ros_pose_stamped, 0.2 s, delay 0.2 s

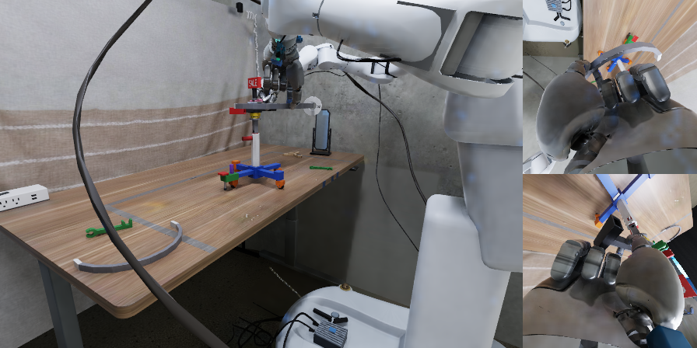R 564 -47 277, -18 41 -89, -98 -9 16, 11, tips -45 -152 230, -43 -168 230, -20 -142 134, 1 -143 131, 21 -149 123. L 312 228 298, 6 -8 -100, 77 -62 9, 5, tips -60 157 215, -60 171 216, -32 149 122, -11 151 120, 9 157 112. Camera -16 916 329, 50 -82 -27, -85 -52 0
right_pose: {position: {x: 0.5638, y: -0.0471, z: 0.2769}, orientation: {x: -0.706, y: 0.669, z: 0.213, w: 0.090}}
right_gripper: {position: 0.0106}
right_thumb: {thumb_x: -0.0445, thumb_y: -0.1517, thumb_z: 0.2301}
right_index: {index_x: -0.0432, index_y: -0.1682, index_z: 0.2298}
right_middle: {middle_x: -0.0199, middle_y: -0.1423, middle_z: 0.1342}
right_ring: {ring_x: 0.0012, ring_y: -0.1429, ring_z: 0.1308}
right_little: {little_x: 0.0209, little_y: -0.1487, little_z: 0.1235}
left_pose: {position: {x: 0.3117, y: 0.2281, z: 0.2979}, orientation: {x: 0.901, y: 0.430, z: 0.010, w: 0.048}}
left_gripper: {position: 0.0053}
left_thumb: {thumb_x: -0.0598, thumb_y: 0.1572, thumb_z: 0.2146}
left_index: {index_x: -0.0599, index_y: 0.1711, index_z: 0.2155}
left_middle: {middle_x: -0.0316, middle_y: 0.1488, middle_z: 0.1222}
left_ring: {ring_x: -0.0107, ring_y: 0.1506, ring_z: 0.1197}
left_little: {little_x: 0.0090, little_y: 0.1565, little_z: 0.1124}

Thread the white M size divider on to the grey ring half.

right_pose: {position: {x: 0.5518, y: -0.0463, z: 0.2768}, orientation: {x: -0.637, y: 0.735, z: 0.204, w: 0.111}}
right_gripper: {position: 0.0000}
right_index: {index_x: -0.0432, index_y: -0.1681, index_z: 0.2297}
left_pose: {position: {x: 0.3441, y: 0.1696, z: 0.2895}, orientation: {x: 0.873, y: 0.484, z: 0.014, w: 0.048}}
left_gripper: {position: 0.0000}
left_thumb: {thumb_x: -0.0600, thumb_y: 0.1568, thumb_z: 0.2148}
left_index: {index_x: -0.0599, index_y: 0.1710, index_z: 0.2155}
